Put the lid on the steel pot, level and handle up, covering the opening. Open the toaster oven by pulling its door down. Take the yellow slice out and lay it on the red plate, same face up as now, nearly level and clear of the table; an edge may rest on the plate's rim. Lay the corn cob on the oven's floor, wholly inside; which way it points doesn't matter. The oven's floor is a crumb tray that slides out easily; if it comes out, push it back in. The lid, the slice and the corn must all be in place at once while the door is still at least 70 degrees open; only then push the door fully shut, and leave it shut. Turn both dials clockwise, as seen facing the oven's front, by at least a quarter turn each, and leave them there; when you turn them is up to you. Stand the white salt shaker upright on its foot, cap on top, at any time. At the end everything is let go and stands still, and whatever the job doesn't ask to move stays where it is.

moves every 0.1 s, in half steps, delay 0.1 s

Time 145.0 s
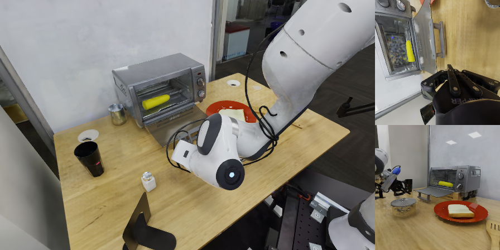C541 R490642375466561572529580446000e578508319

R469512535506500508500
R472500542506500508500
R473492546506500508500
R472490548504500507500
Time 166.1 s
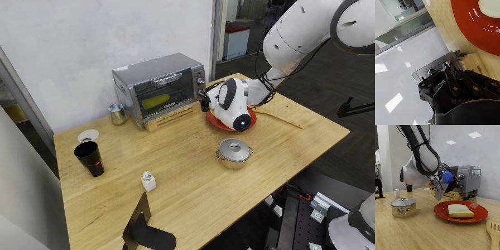C541 R515624457468523592463586465014e584517346

R507502506475524545490
R506504508475524545490
R506504508475526545490
R506504508474526547490
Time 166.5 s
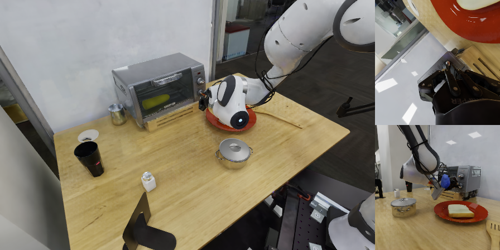C541 R516624457471527592441571461014e585516346

R506504508474526547490
R506504508480518534490
R506504508486512519490
R506504508493510510490
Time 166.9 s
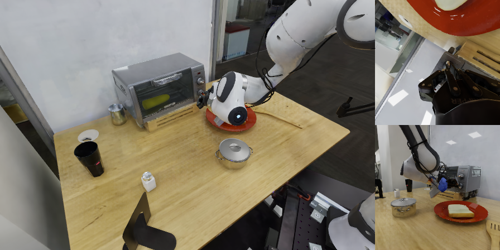C541 R516624457473531591426554460014e587516347

R506506508494508507490
R506506508497508503490
R504506507497506503490
R504506507497506503490
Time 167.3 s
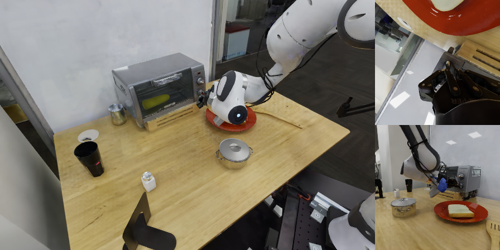C541 R516624457473532591424552460014e587516347

R504506507497506503490
R504506507497506503522
R506506508498506501522
R506506508498506501522
R505504505498506501514
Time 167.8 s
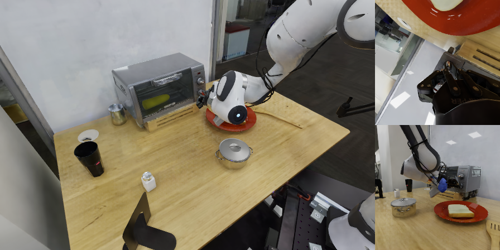C541 R516624457474532591424551460026e587516347

R505504504498506501506
R505502504
R506502502
R506502502
R506502502
R506502502
R506502502
